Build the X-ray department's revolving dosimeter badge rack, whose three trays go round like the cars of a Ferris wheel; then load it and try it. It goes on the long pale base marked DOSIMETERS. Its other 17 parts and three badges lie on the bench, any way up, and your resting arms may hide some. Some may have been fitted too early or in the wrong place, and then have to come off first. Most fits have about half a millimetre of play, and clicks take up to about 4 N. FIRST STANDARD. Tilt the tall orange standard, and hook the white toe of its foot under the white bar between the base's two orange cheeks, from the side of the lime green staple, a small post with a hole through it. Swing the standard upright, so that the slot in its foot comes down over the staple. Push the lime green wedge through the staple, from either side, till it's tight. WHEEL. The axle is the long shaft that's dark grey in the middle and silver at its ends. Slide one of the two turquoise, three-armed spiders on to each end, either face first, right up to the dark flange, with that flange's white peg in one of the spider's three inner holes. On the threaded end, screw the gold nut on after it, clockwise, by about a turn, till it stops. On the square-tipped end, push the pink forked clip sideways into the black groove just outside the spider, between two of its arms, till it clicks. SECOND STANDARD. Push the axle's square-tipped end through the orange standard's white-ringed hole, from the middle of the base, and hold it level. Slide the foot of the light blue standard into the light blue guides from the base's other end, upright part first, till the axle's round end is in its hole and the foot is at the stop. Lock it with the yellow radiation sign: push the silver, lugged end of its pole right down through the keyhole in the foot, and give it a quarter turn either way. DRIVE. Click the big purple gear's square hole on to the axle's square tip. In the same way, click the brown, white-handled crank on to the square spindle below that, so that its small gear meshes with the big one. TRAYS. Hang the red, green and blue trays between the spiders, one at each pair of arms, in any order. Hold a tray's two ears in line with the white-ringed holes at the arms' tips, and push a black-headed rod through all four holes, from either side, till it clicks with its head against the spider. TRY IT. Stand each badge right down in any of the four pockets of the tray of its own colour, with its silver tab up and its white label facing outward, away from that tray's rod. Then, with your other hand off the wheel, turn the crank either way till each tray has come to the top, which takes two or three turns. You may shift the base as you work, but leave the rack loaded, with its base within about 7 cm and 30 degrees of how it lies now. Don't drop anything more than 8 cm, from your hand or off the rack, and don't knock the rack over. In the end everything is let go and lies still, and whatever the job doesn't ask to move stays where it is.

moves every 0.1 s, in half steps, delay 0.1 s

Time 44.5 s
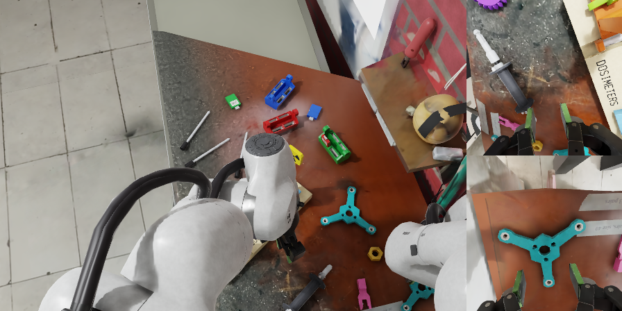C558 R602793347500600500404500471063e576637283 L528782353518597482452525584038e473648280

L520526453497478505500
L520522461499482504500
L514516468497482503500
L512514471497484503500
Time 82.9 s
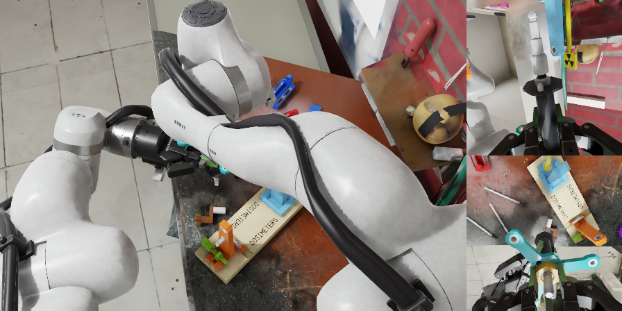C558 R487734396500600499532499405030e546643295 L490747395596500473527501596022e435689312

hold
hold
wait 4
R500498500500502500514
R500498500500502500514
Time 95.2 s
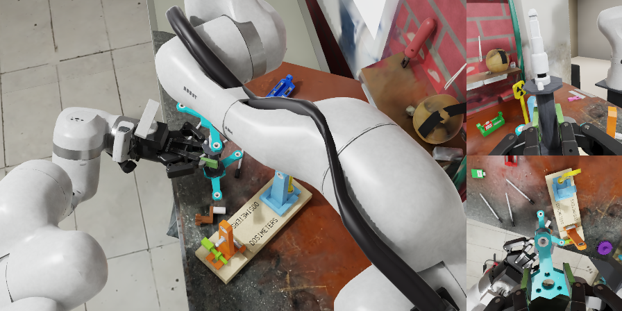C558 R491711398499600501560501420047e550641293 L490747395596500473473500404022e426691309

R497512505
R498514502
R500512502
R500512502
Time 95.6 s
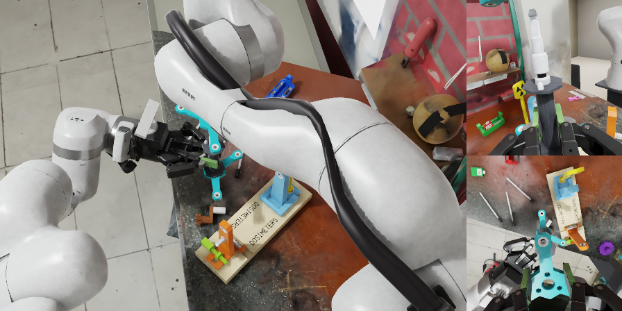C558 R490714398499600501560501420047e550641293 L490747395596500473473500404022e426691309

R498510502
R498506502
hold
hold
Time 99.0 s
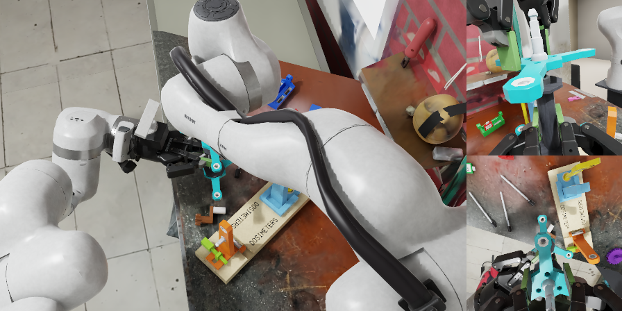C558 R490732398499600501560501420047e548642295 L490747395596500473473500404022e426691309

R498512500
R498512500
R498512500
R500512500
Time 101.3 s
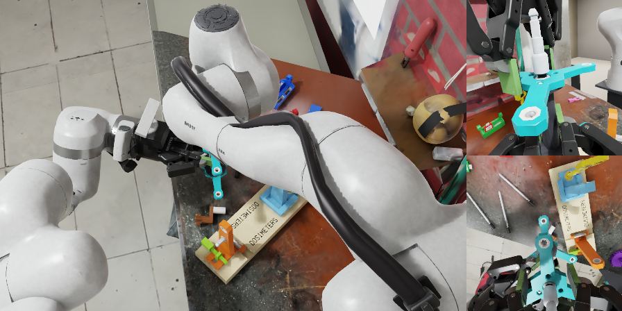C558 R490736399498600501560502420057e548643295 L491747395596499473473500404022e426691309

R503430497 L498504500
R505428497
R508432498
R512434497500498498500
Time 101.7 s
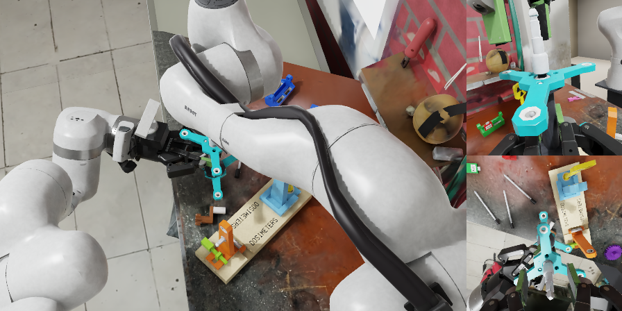C558 R490722399498600501560502420057e550641293 L490747395596500473473500404022e426691309

R538470496498492498500
R562508495498486498500
R559526497498488500500
R553522497500488500500
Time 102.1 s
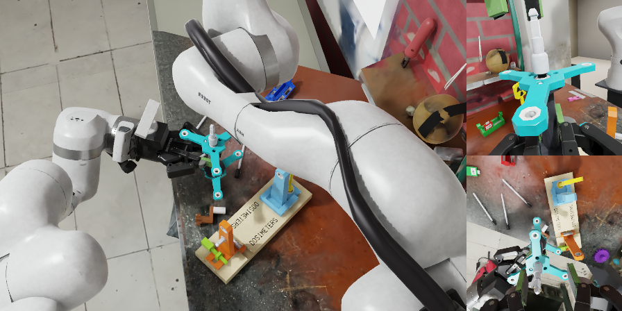C558 R499721398498600499566501425057e553640291 L490747395596500473473500404022e426691309

R554520492498486500500
R571530495498484500500
R547520498500490502500
R540518493500490500475
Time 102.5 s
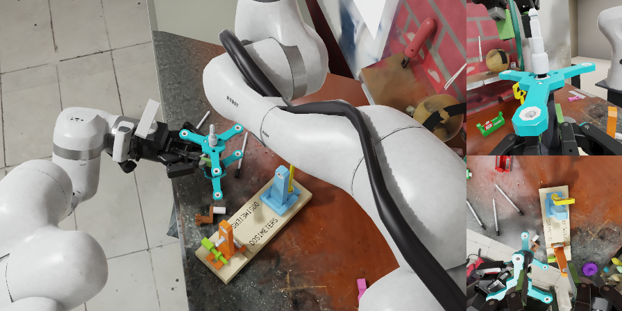C558 R511725397498600498572500431057e557639289 L490747395596500473473500404022e426691309

R547524492498486500475
R572534493498484500478
R546518496500490502488
R532520485500490500500
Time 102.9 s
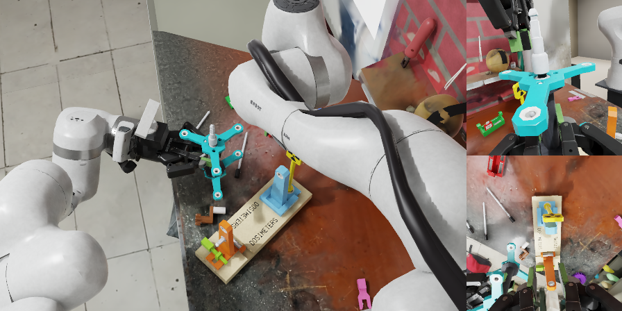C558 R521730396497600496578500438031e561638287 L490747395596500473473500404022e426691309

R536530476498486500500
R560546473498484500500
R539526483500490502500
R531524481500490500500
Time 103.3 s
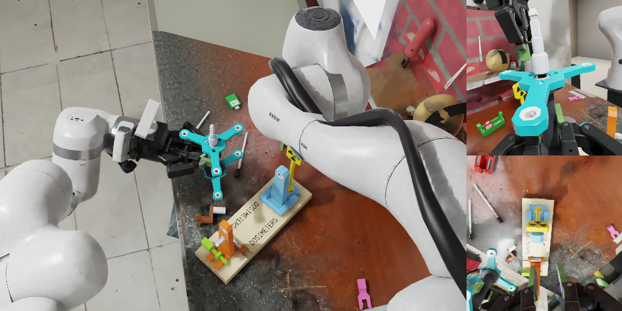C558 R529737392497600495584500445031e564637284 L490747395596500473473500404022e426691309

R535532474498486500500
R554546466498484500500
R537526480500492500500
R530524479500490500500
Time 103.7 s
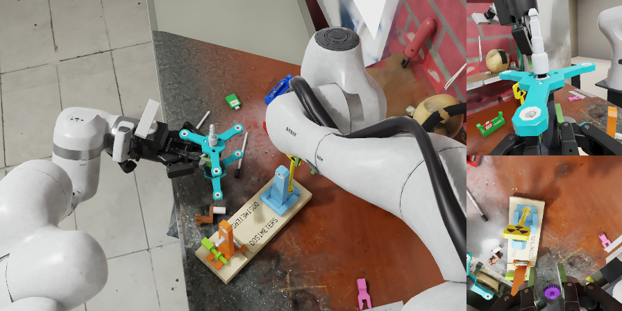C558 R536744386497600493588499452031e566636282 L490747395596500473473500404022e426691309

R536532476498486500500
R554548466498484500500
R535526480500490500500
R528524478500490500500
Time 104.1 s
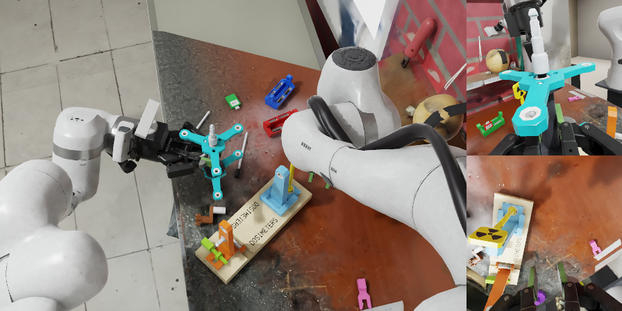C558 R544751381498600492592499460031e569636280 L490747395596500473473500404022e426691309

R535534472498486500500
R551550462498484500500
R532528479500490500500
R519526475500490500500
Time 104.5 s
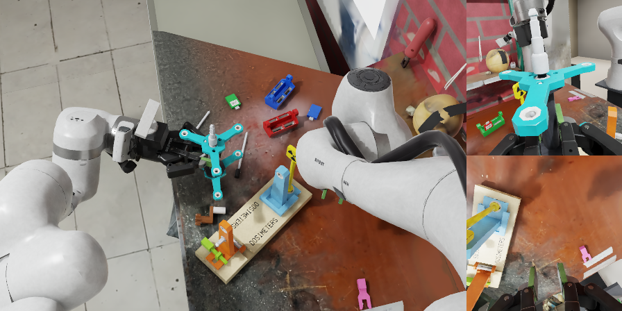C558 R551758376498599490595499469031e571636279 L490747395596500473473500404022e426691309

R521536465498486500500
R535554452498484500500
R525530472500490502500
R519526473500490502500
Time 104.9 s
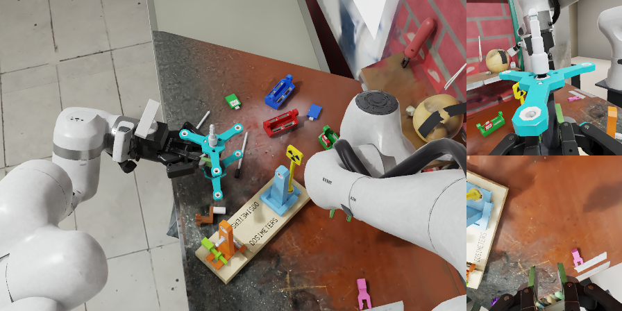C558 R555766369498599489597499477031e572636278 L490747395596500473473500404022e426691309

R521534467498486500500
R531554452498484500500
R521532473500490500500
R519530473500492500500
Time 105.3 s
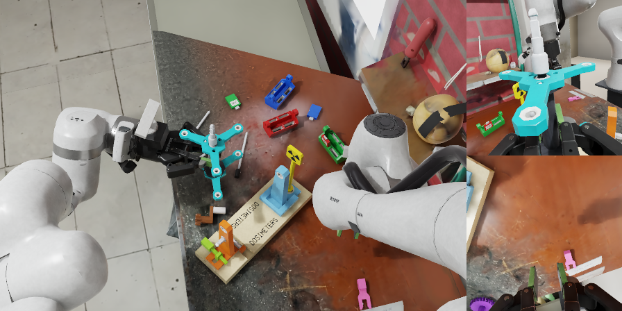C558 R559774362499599487599500486031e573636277 L490747395596500473473500404022e426691309

R523536466498486500500
R533554452498484500500
R521534473500490500500
R516526478500492500500
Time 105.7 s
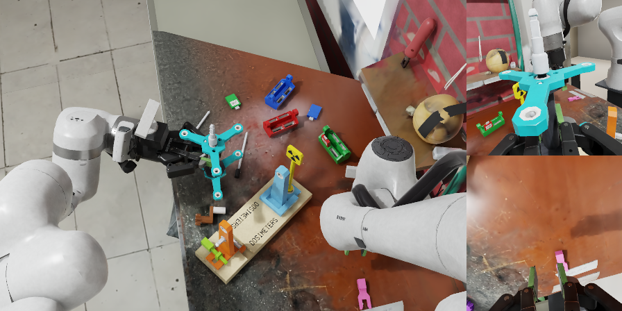C558 R564782354500599486600500495031e573636278 L490747395596500473473500404022e426691309

R516526478498490500500
R520534471498490500500
R516526480500492500500
R513518483500492500500
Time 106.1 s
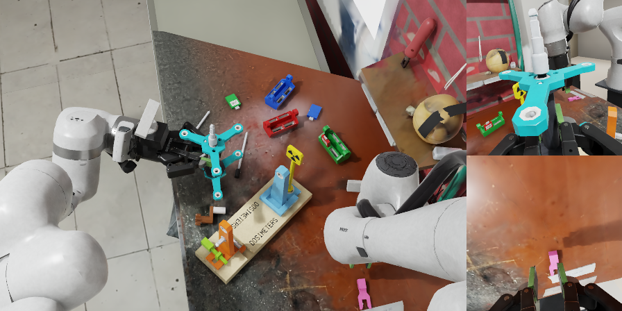C558 R566787350500599485600500501031e572636280 L490747395596500473473500404022e426691309

R510512490
R508510492
R507510492500496500500
R508512490
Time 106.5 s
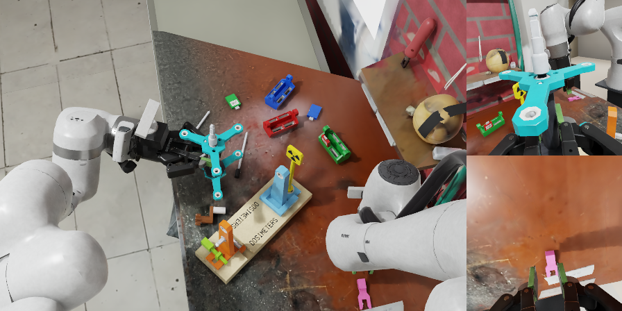C558 R568789348500599485600500504031e572636281 L490747395596500473473500404022e426691309

R508512490500496500500
R508510492
R508510490500496500500
R507506494
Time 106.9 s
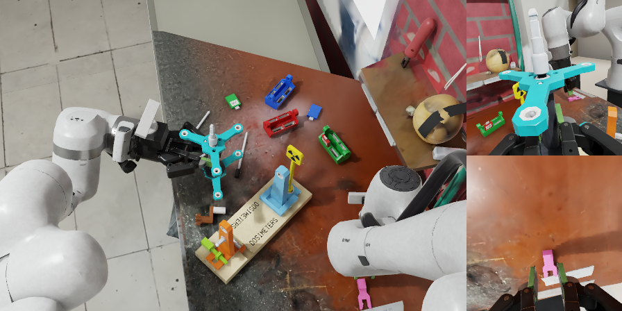C558 R569791346500599484600501506031e572636281 L490747395596500473473500404022e426691309

R504502499
R502500502
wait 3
R502516498
R502530498
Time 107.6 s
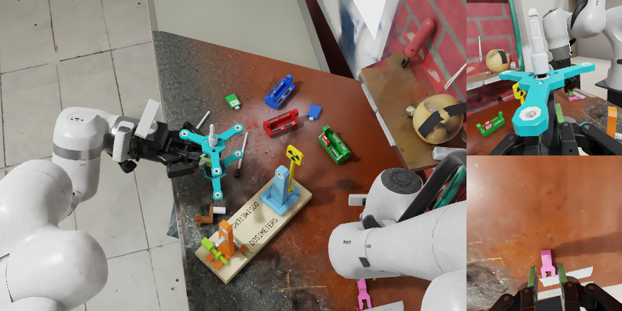C558 R570792345501599484600500507031e571637283 L490747395596500473473500404022e426691309

R500528498
R498520498
R498514498
R500518498500502500500
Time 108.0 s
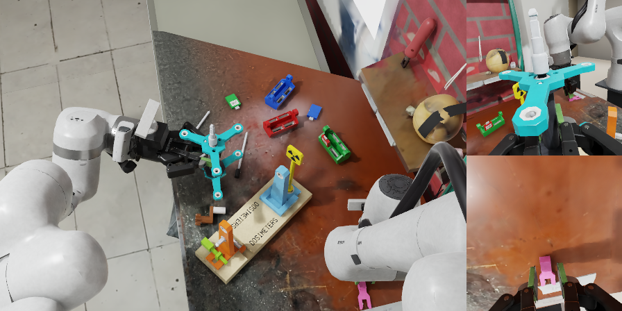C558 R570797345501599484600500506031e568638288 L490747395596500473473500404022e426691309

R498520498
R496510501
R496508501
R498510500
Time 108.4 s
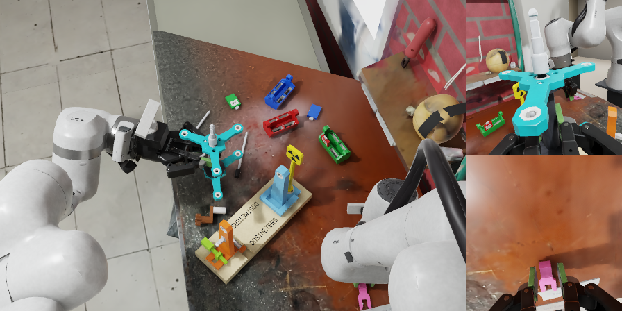C558 R570800344501599484600500506031e565639292 L490747395596500473473500404022e426691309

R498516498
R498510498
hold
R498498502500500500468
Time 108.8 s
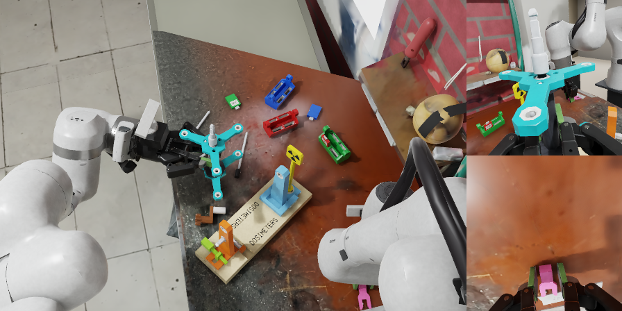C558 R570802344501599484600500506031e564640294 L490747395596500473473500404022e426691309

R500498500500500500468
R500498500498500500471
R500498500498500500481
R498500500500500500484
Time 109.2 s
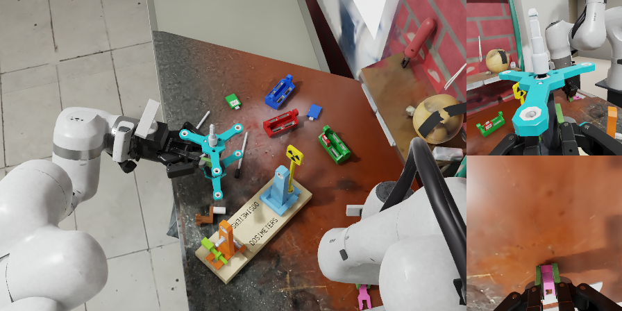C558 R570802344501599484600500506016e564640294 L490747395596500473473500404022e426691309

R500500500500500500484
R500500498500500500484
hold
hold
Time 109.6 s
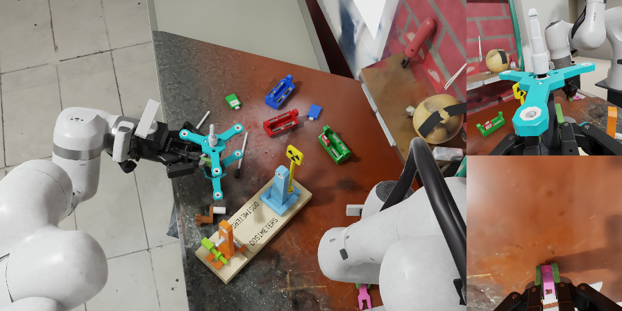C558 R570802344501599484600500506016e566639291 L490747395596500473473500404022e426691309

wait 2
R498476502
R498452502
R492432518
R486434530
R475432555
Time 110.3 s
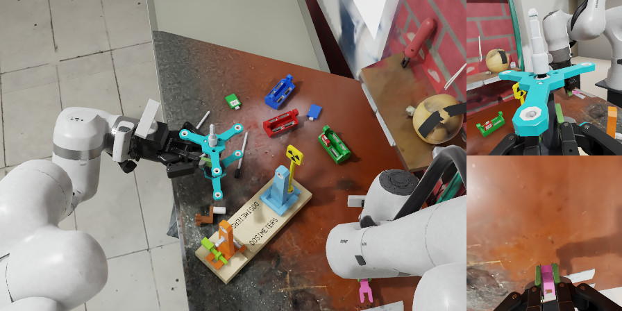C558 R568790348501599484600500506016e571637283 L490747395596500473473500404022e426691309

R467424566496498499490
R463416574
R462418572
R462420572496498501490
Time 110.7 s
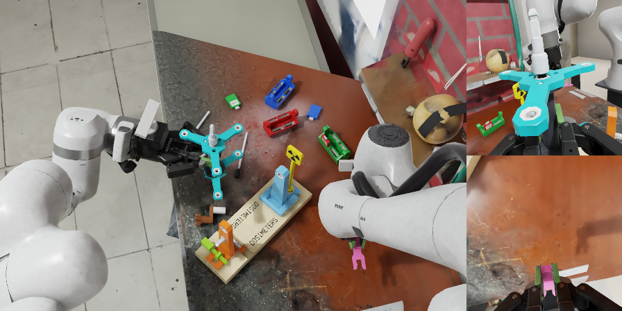C558 R562774362502599483600500507016e572636280 L490747395596500473473500404022e426691309

R462420570
R458422572494498501490
R454426571
R442430570
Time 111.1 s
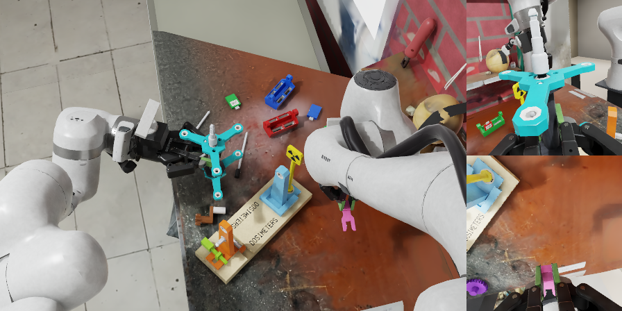C558 R554757377502598481600500508016e568637284 L490747395596500473473500404022e426691309

R431436568496498499490
R422442566
R421444568494498501490
R423442568
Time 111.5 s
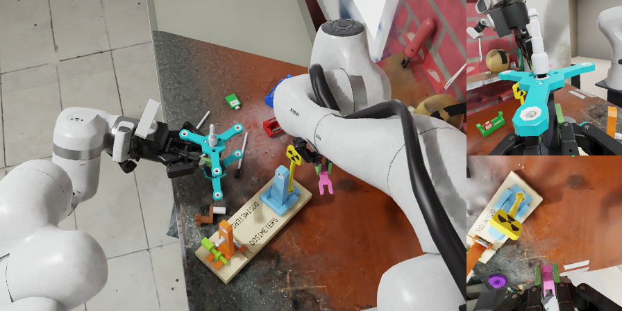C558 R540744391503598480600499509016e560640292 L490747395596500473473500404022e426691309

R424440566
R420442566496498499490
R420442564
R424458553
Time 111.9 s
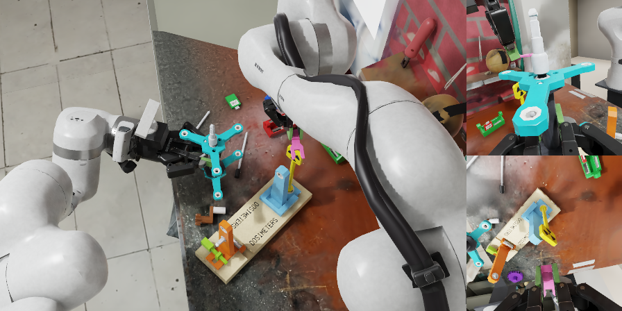C558 R525731404503597478599499510016e552645303 L490747395596500473473500404022e426691309

R431474540497498503490
R435484530
R456492522
R450494517
